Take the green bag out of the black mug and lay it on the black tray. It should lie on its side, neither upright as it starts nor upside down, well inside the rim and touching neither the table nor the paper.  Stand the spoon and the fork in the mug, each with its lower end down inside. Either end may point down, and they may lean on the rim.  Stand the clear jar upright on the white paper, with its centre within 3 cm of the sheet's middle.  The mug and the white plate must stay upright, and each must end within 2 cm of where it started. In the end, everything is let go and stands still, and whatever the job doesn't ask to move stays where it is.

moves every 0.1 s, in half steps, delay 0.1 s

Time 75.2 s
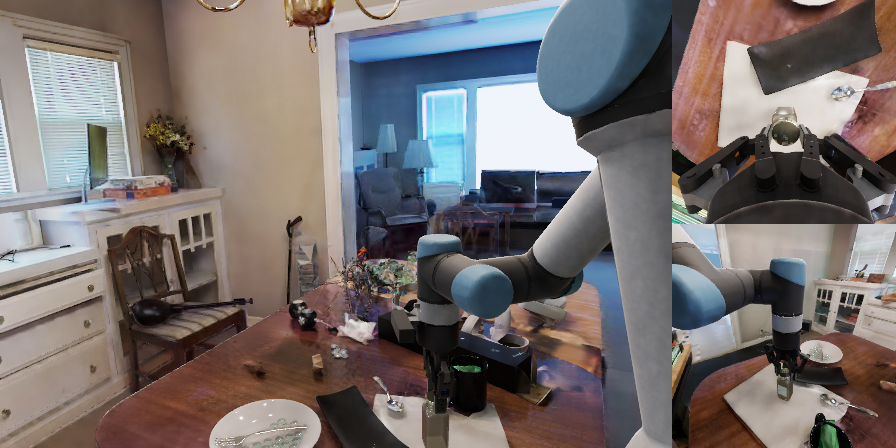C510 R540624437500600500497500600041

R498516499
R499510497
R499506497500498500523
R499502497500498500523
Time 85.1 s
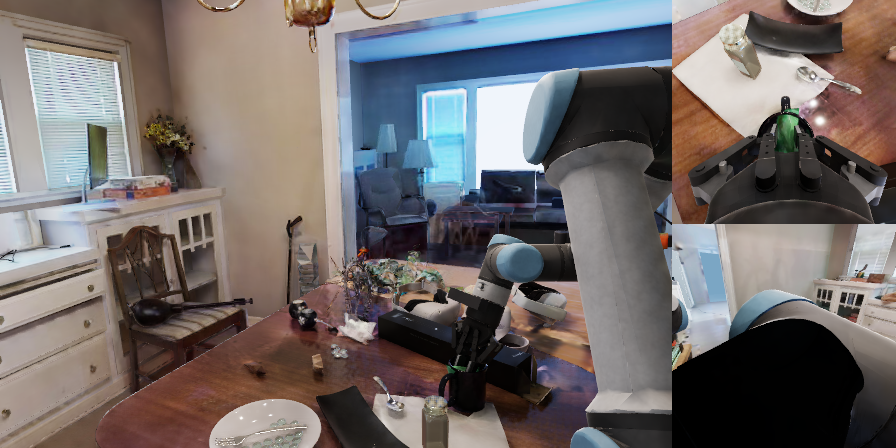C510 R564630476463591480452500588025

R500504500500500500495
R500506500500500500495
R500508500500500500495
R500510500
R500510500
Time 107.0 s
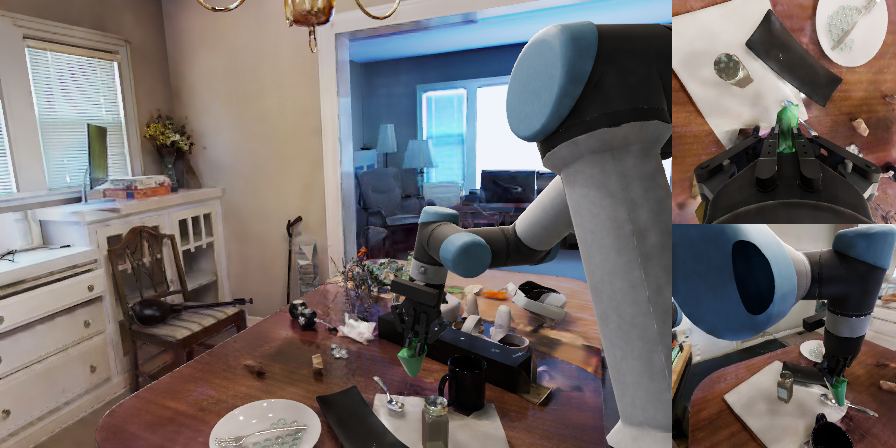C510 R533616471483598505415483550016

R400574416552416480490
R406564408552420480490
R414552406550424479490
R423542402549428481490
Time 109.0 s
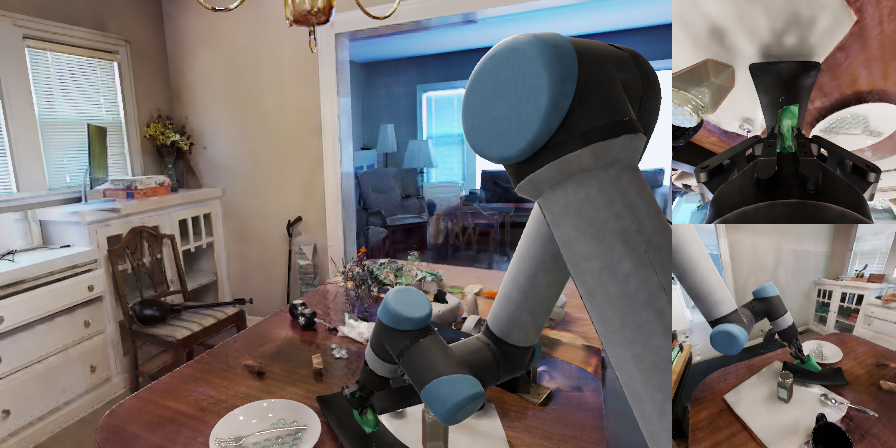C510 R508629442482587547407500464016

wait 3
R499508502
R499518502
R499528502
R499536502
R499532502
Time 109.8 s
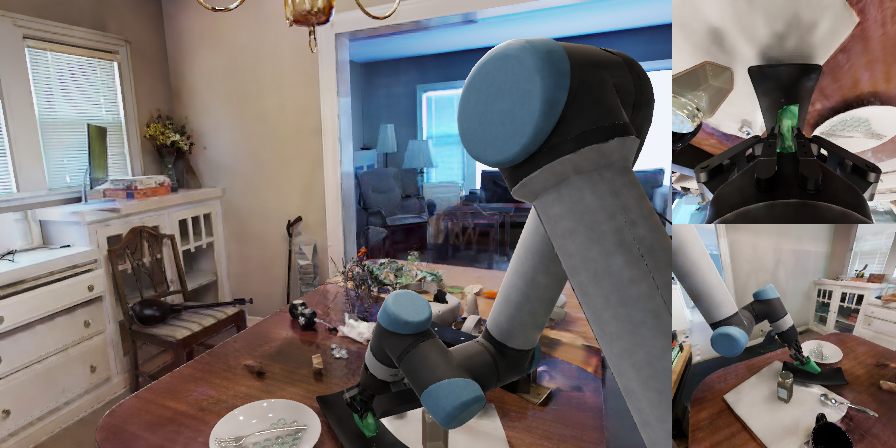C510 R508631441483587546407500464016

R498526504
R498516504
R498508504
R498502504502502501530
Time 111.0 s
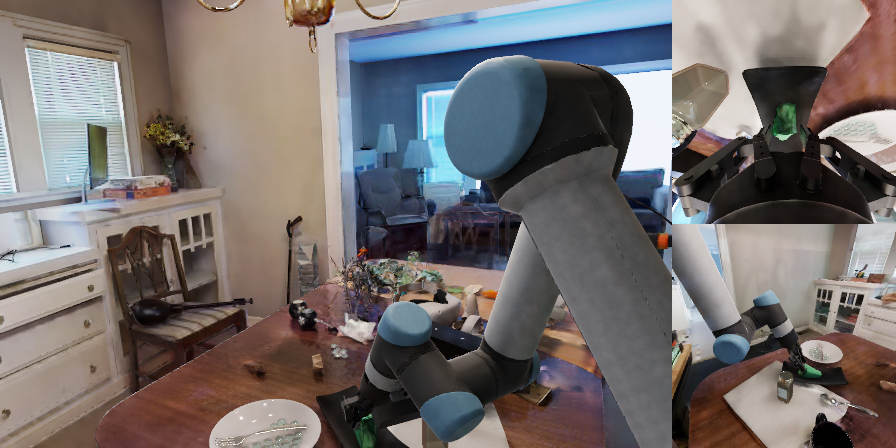C510 R508635442483587547406500465046

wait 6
R502474492
R507448483
R513412493492502498500
R519384506484504496500
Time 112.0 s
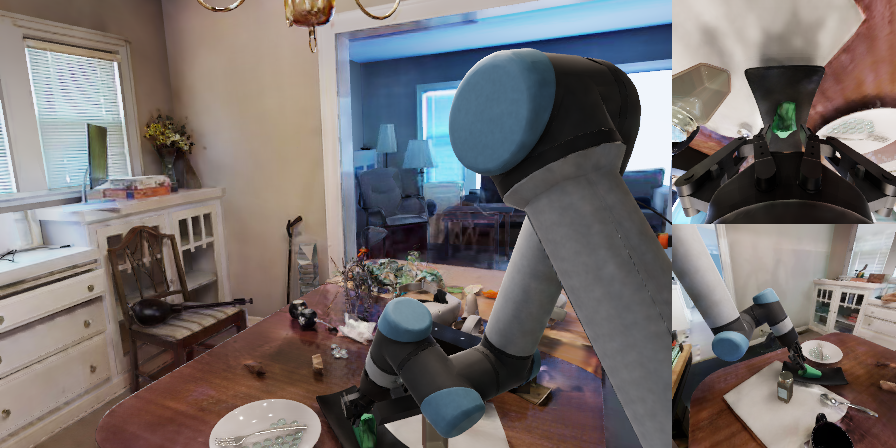C510 R508632441483587547406500465046

R524380545473506492500
R527384580460510490500
R525400593458510489500
R524416595460510490500
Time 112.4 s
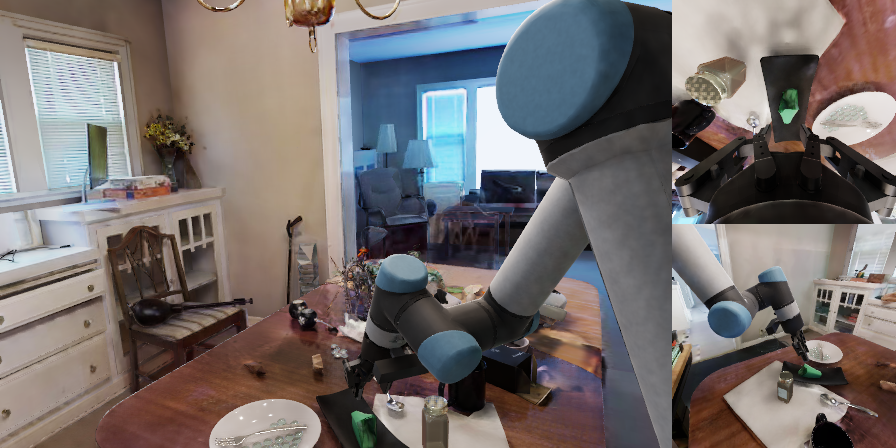C510 R510619445486591538406500467046

R517440570472508494500
R514460546482506495500
R508478527490504497500
R506488515
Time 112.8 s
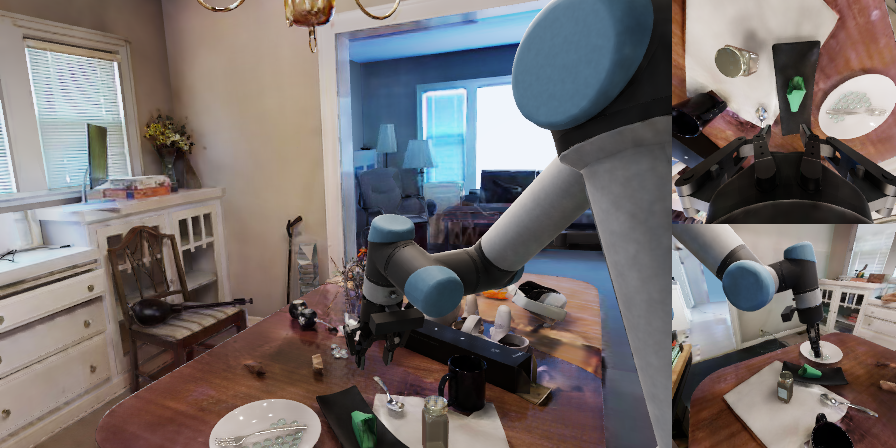C510 R512611454491596526404499471046

R502494508
R502498505
R503500504
hold
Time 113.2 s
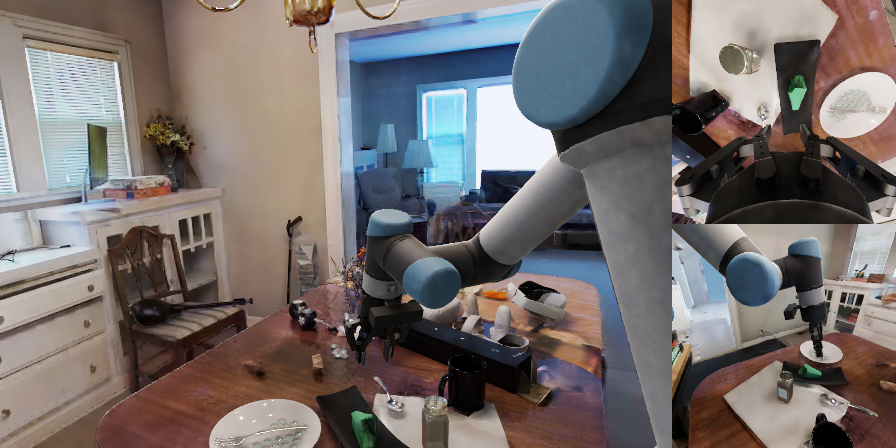C510 R512610456491597525404499471046

hold
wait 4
R499506506498500499500
R498514529492502498500
R499528561484504496500
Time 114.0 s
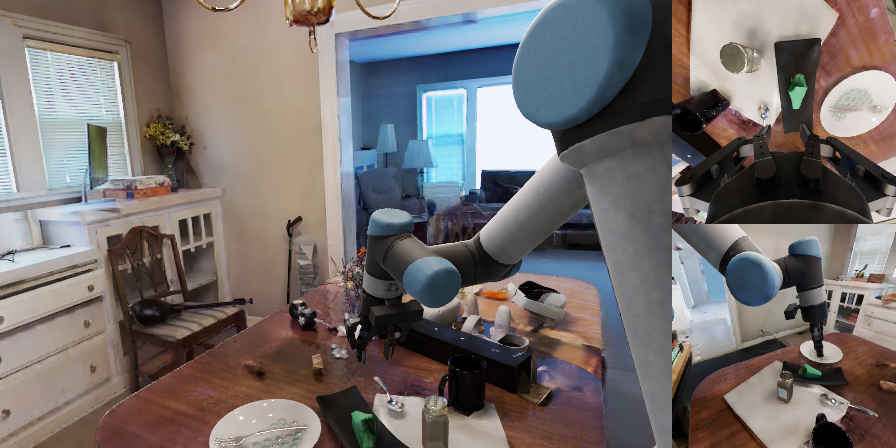C510 R513610456491596525404499471046

R499544599475506491500
R504562632467508489500
R510576653459508487500
R519588663455510487500
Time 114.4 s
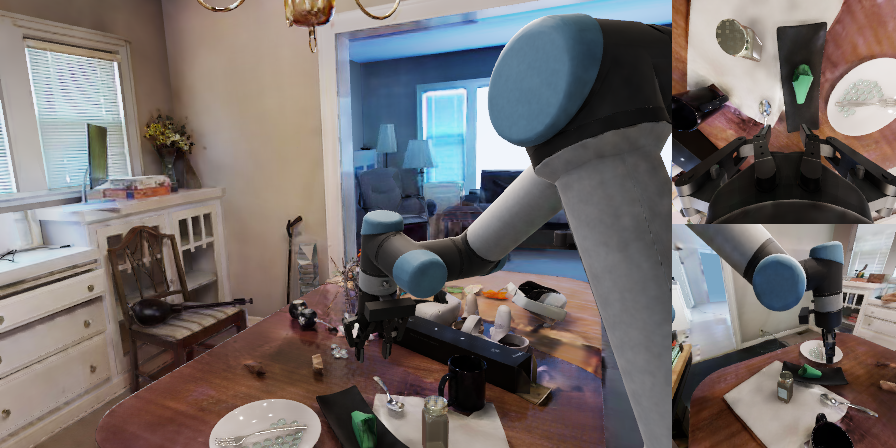C510 R513614466495598516403499474046

R529596661452512488500
R536598649454512489500
R540594628456512490500
R540582603462510491500
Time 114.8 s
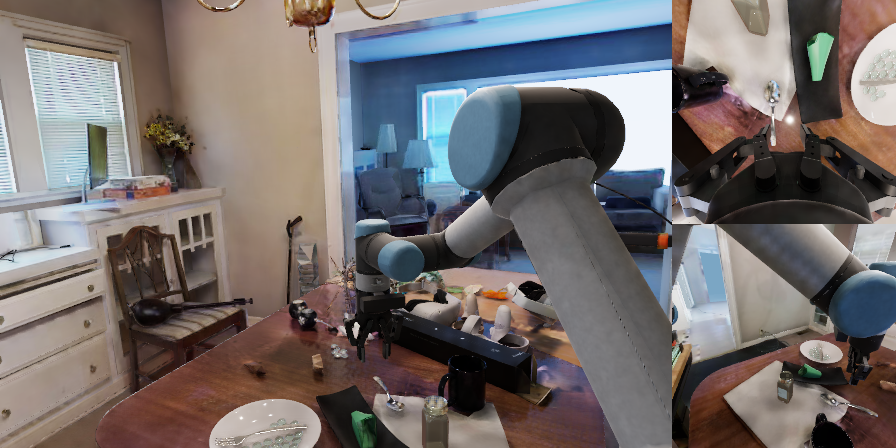C510 R515625486500600498402500479046

R533564574472506494500
R523542546481504497500
R514526525488502498500
R507514513494500499500
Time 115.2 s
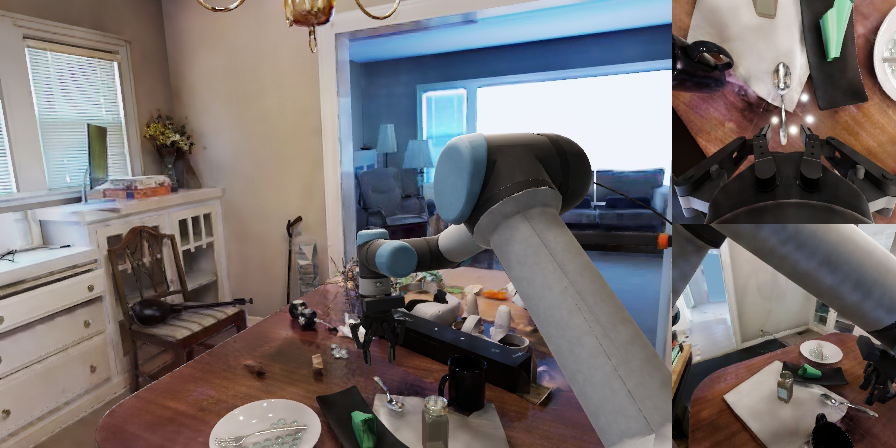C510 R519633496503599485402500482046

R503508506
R501504503
hold
hold
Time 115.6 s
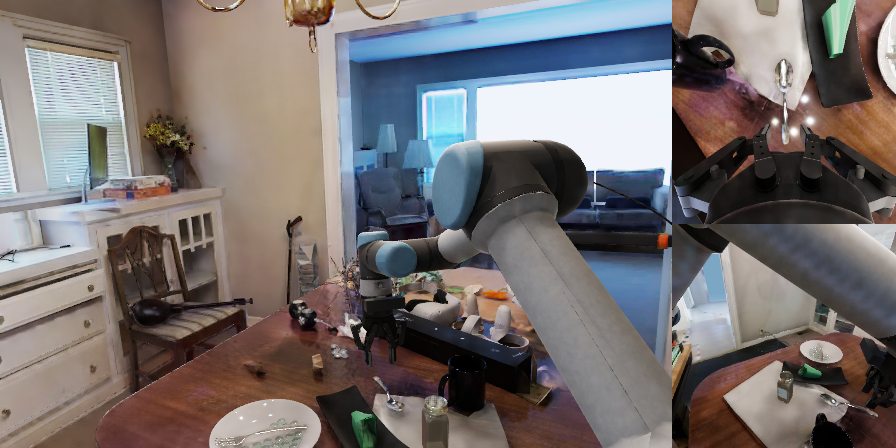C510 R520634497503599483402500482046

hold
hold
hold
R501510498500500500490
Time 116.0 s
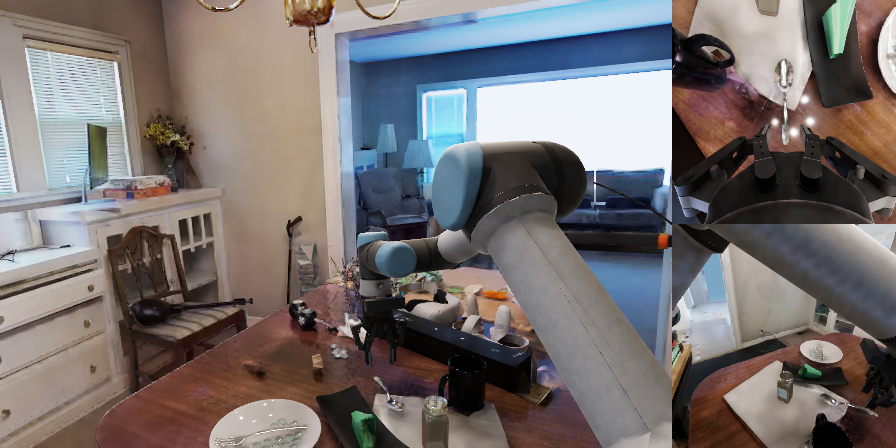C510 R520635497503598483402500482046

R501518498500500500490
R500528496500500500490
R501536494
R501540494500500500495
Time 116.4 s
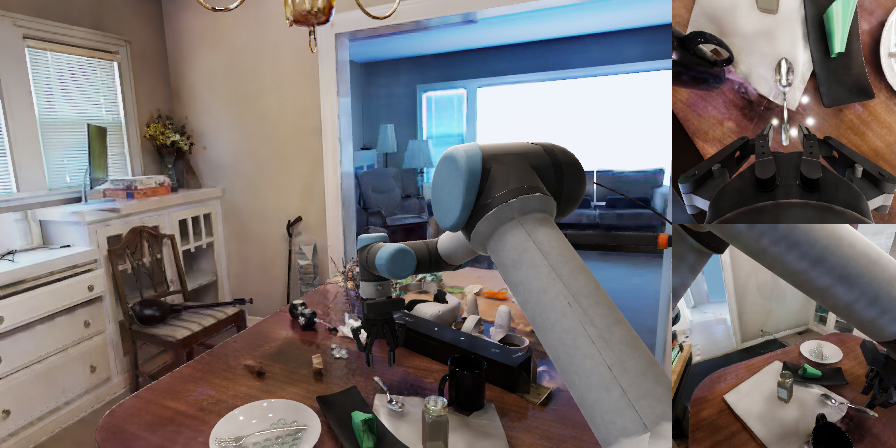C510 R520636497503598483402500482038

R502542492
R502542492
R502542492
R501534494
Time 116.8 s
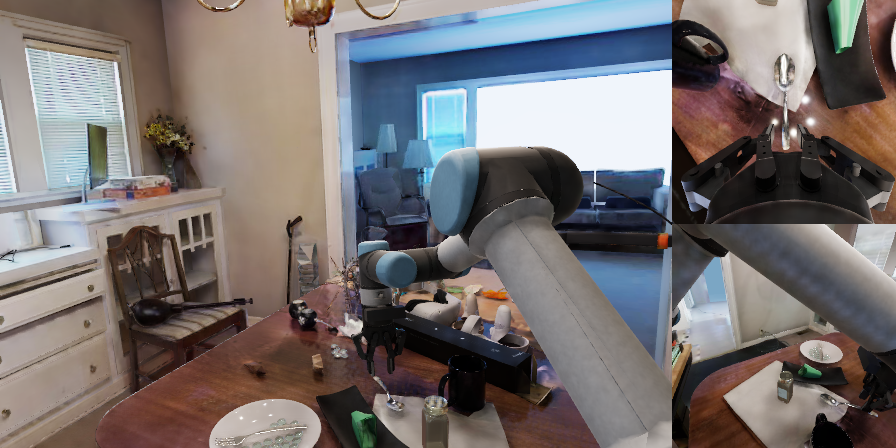C510 R520641497503598483402500482036

R501532494
R501532494
R501528494
R501524494
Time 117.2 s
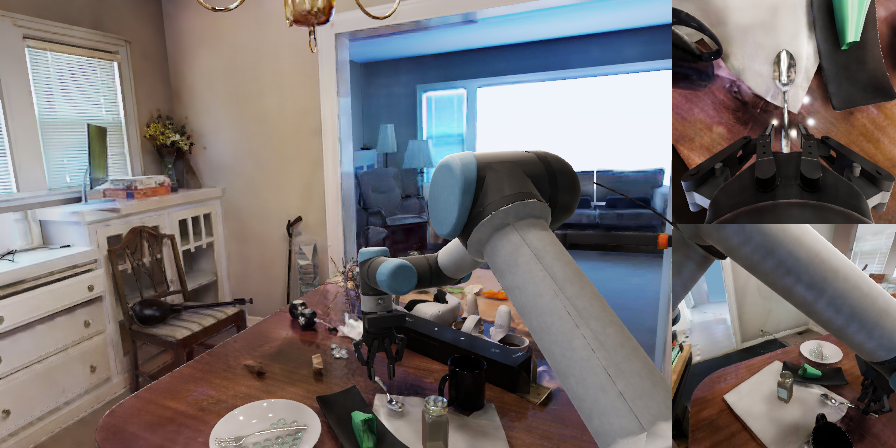C510 R520644496503598483402500482036

R501520494
R500514496500498500464
R500510496500498500464
R500508496500498500464
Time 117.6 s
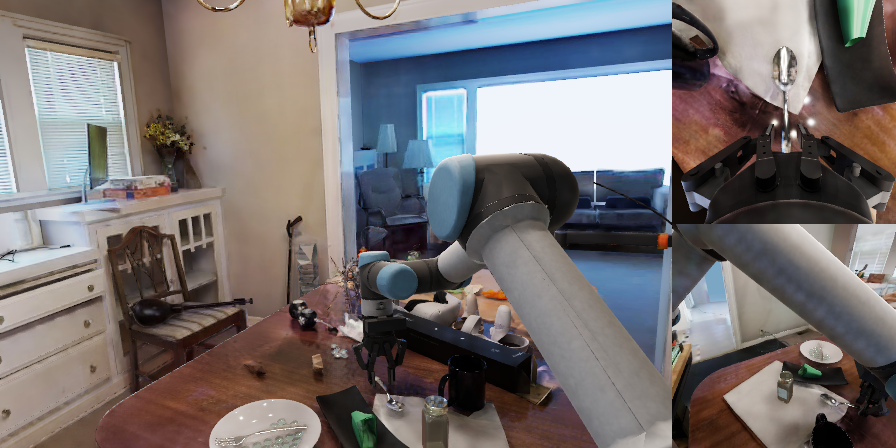C510 R520646496503598483402500482036

R500506496
R500504496500500500472
R500504496500500500486
R500488496500500500487
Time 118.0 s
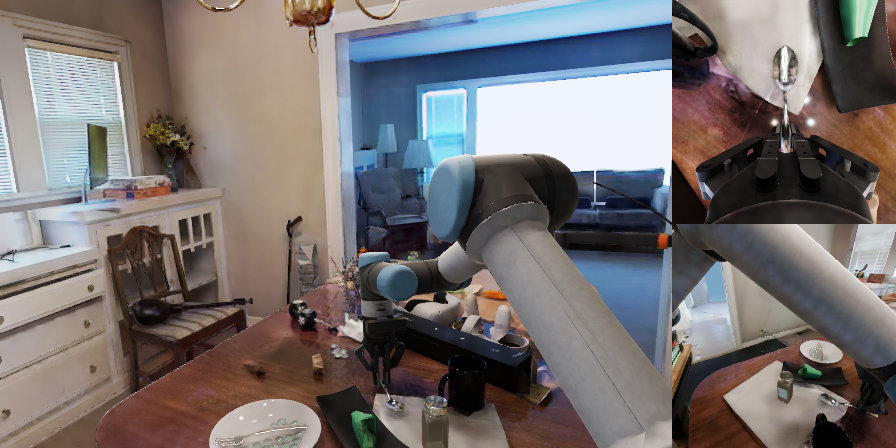C510 R520647496503599483402500481013

R500470496500500500487
R500458496500500500487
R499446497
R498452499
R500464500
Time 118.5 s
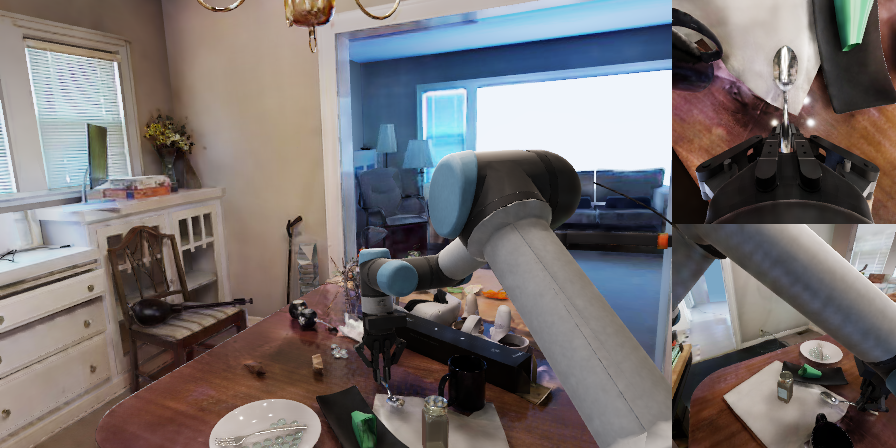C510 R520644496503598483402500481013

R499474502
R499480502
R498484504
R498486504
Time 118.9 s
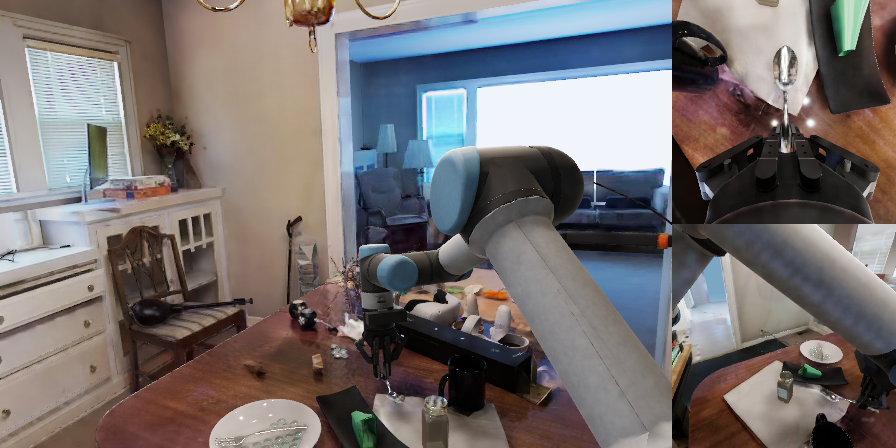C510 R521641495504598483402500481013

R498488504
R499490502
R499494502
hold
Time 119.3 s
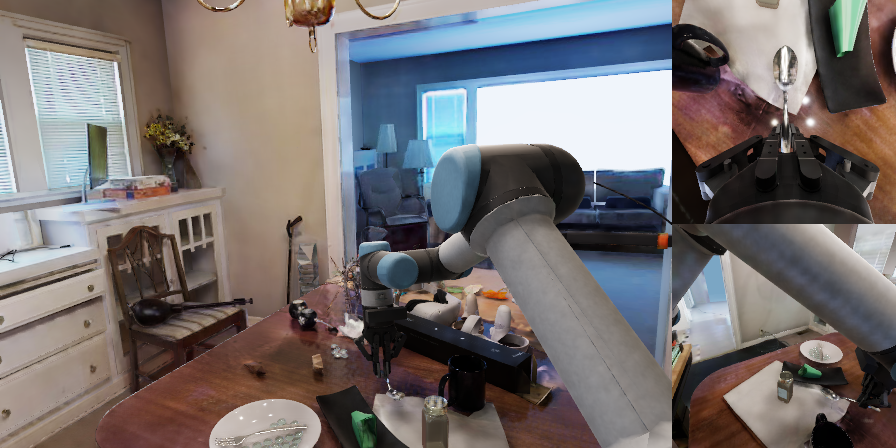C510 R520640496503599483402500481013

hold
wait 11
R500476500
R500450500
R510410499504504500490
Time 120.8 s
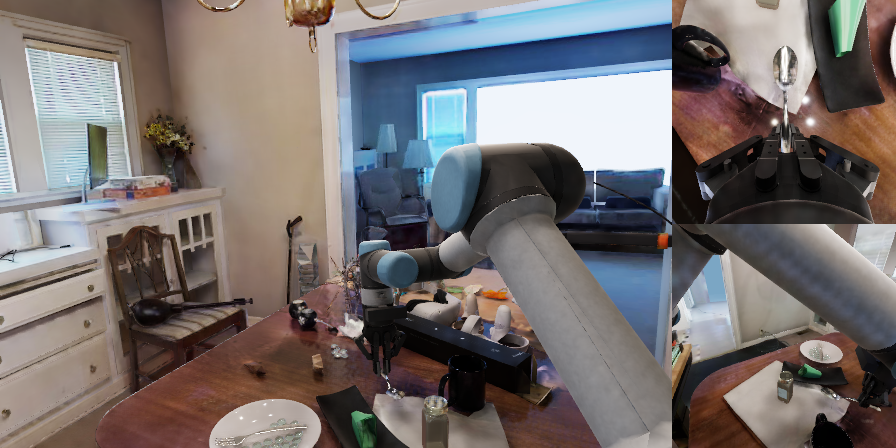C510 R520639496503599483402500481013

R519374499512506499490
R542366498526512498490
R562372495537518495490
R579392493547524493490
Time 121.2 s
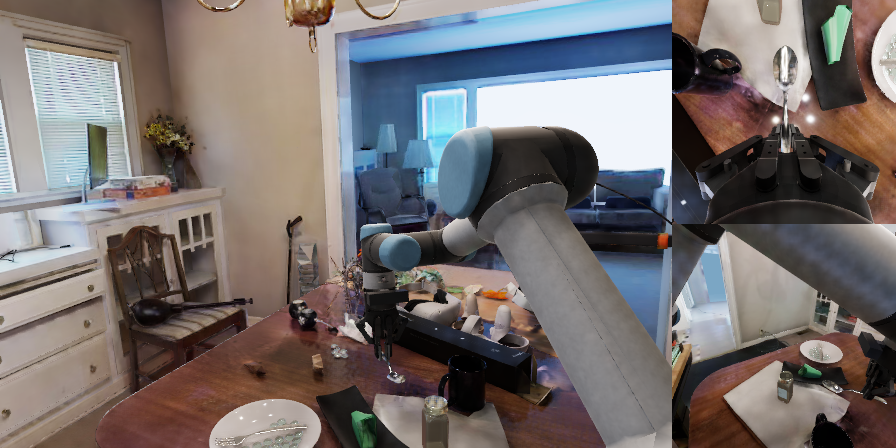C510 R522627496503599487401501483013

R591408492553528495490
R595422492556528494490
R598428491557530495490
R599432490558530493490
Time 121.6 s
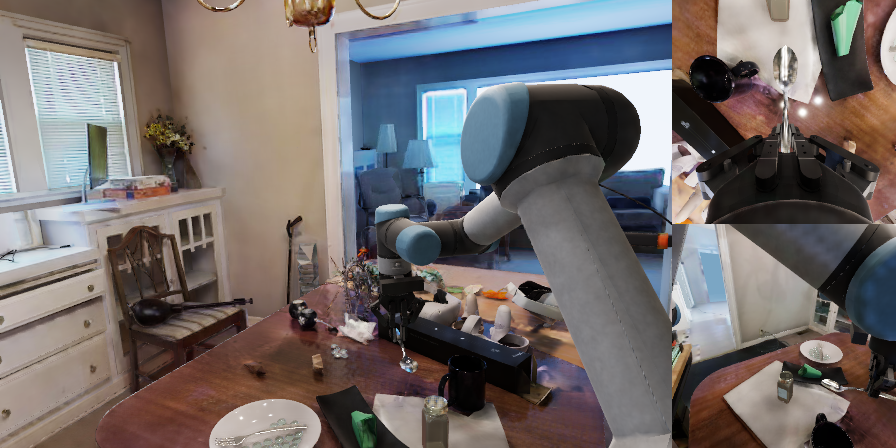C510 R532616495506600507400506494013

R601434491560530494490
R601434491560530494490
R601434491560530494490
R601434489560530494490
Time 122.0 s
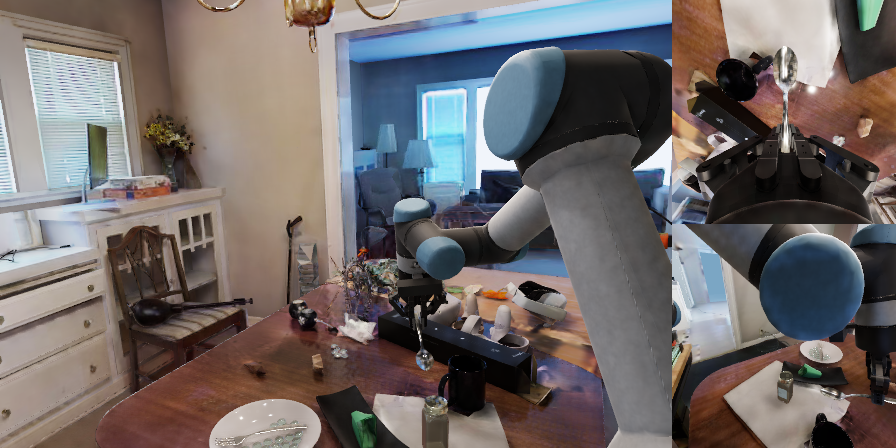C510 R543609494511595530401508508013

R600434488557530495490
R600434488557530495490
R600434488557530495490
R598434487557528495490
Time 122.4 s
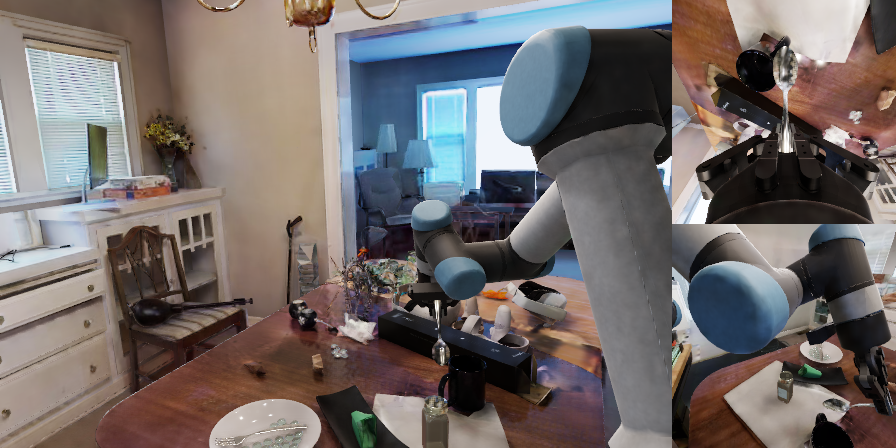C510 R555602494518584551403507522013

R595436488556528494490
R584444488549524494490
R574452490541522495490
R552474487534516496490
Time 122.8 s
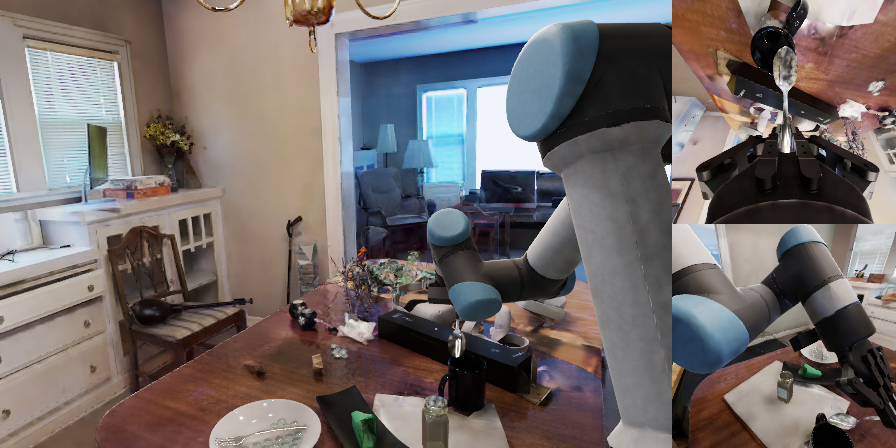C510 R566595493526571566406503534013

R534496484525510495490
R519516481522506494490
R510528478517502493490
R505536478517502493490
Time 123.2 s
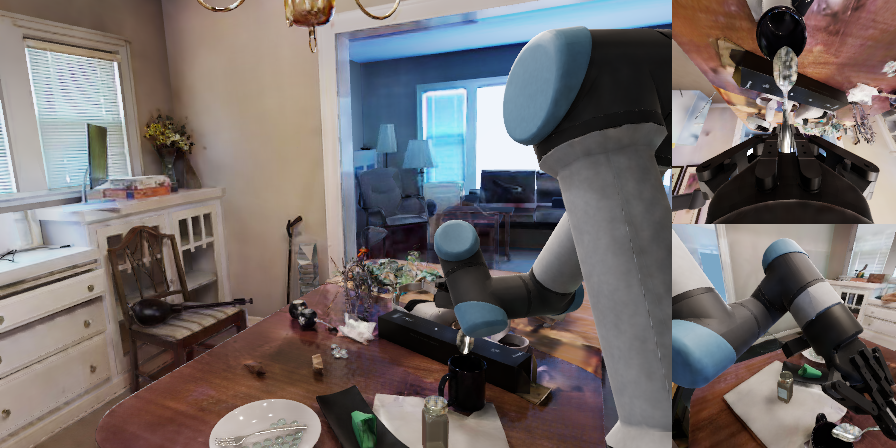C510 R570593492531561573408500539013

R501538478515500492490
R500542479515500494490
R497542480513500493490
R498544483509500496490
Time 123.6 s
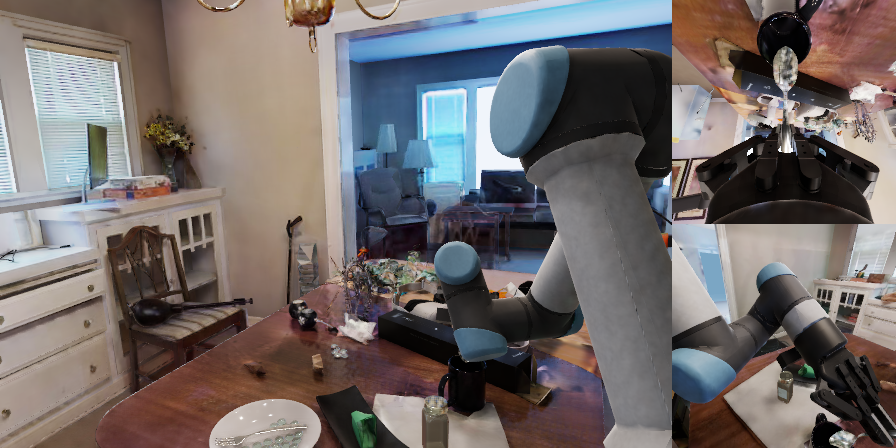C510 R571597490533555577408500540013

R497544485507500495490
R498546487
R499546490
R499546493
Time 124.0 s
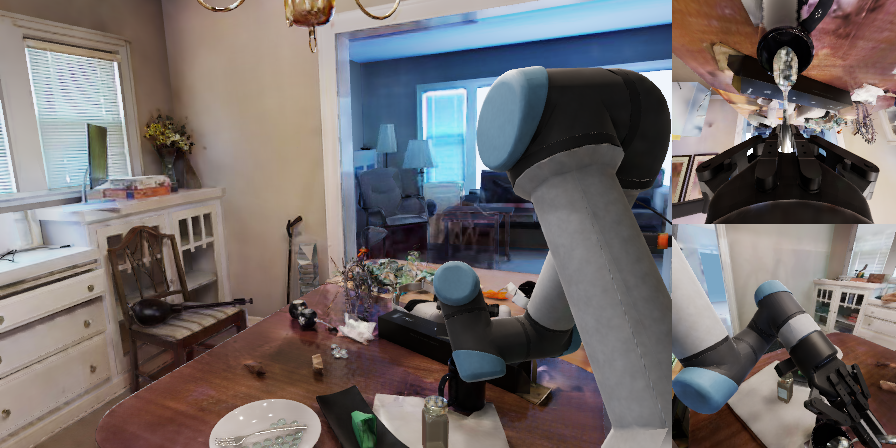C510 R570602488534552578408500540013

R499546493
R498546495
R498546495
R498546495
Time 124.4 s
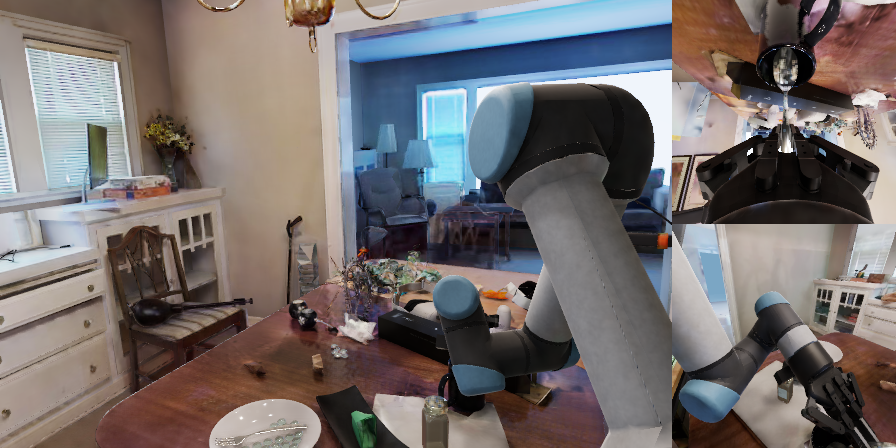C510 R570607488534551579408500540013

R499544497
R499544497
R499544497
R499536497
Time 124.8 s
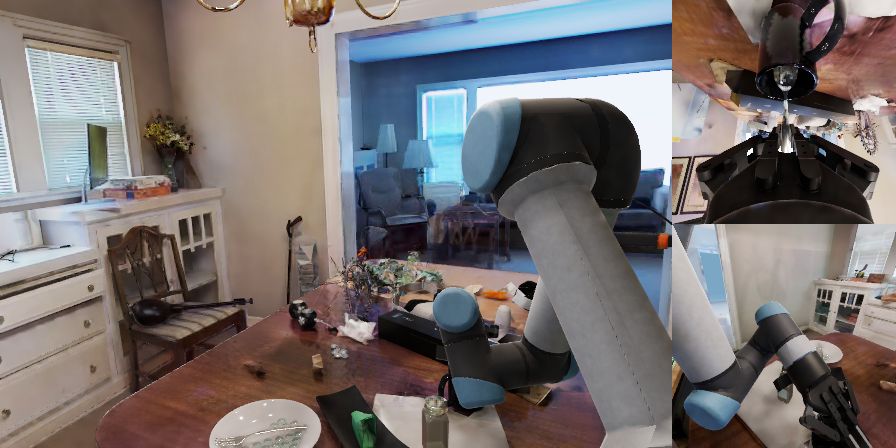C510 R570613487534552579408500540013

R499528497
R498518499
R498510499
R498504499500500500523
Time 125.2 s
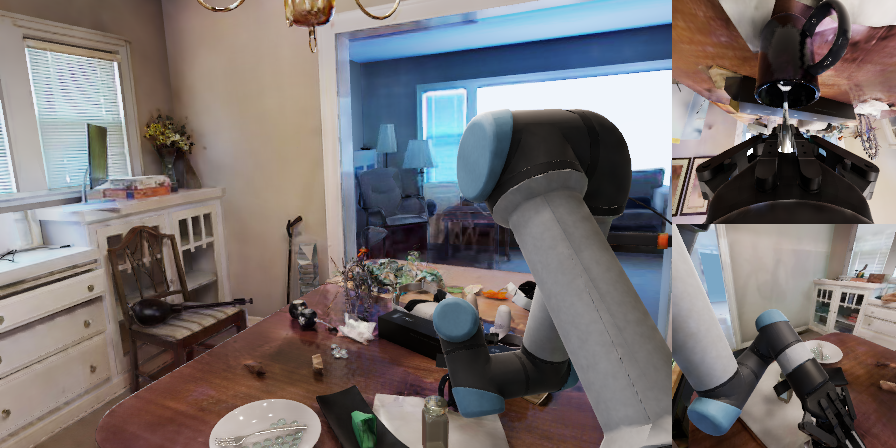C510 R570617487534552579408500540013

R498502499500500500523
R498500499500500500523
R498500499500500500523
R498500499500500500521
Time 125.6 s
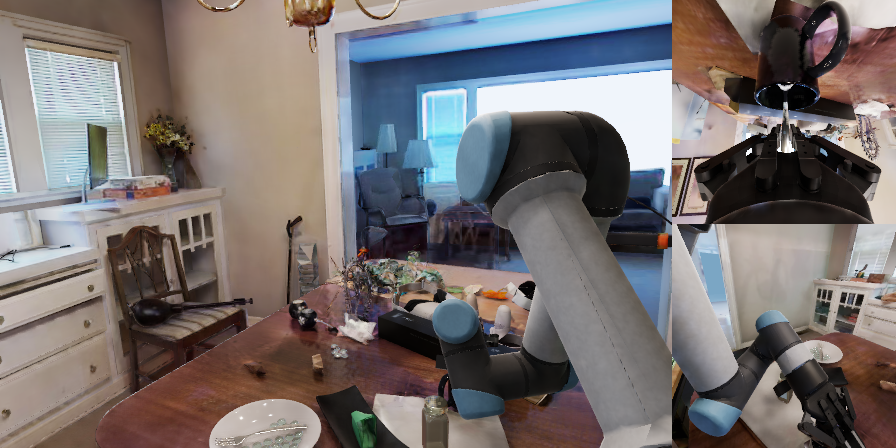C510 R570617487534552579408500540023

R500500500500500500506
hold
hold
hold
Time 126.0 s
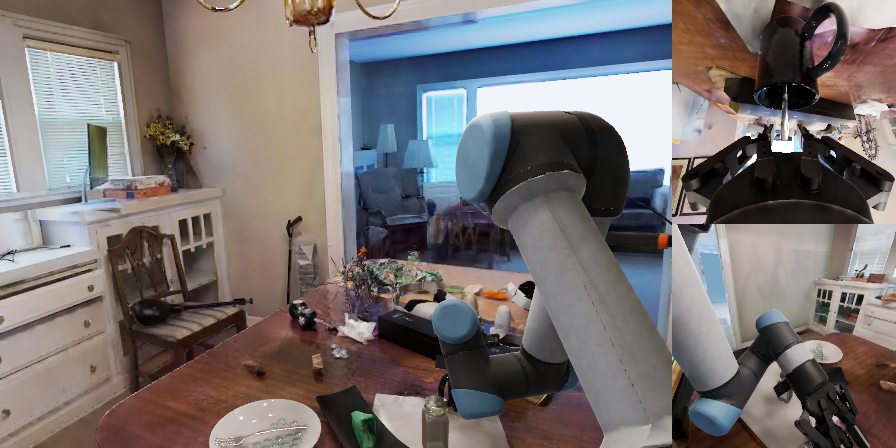C510 R570617487534552579408500540036

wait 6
R494476485
R489452474
R465420456494502506500
R443394442492506511500
R412388439482512520500
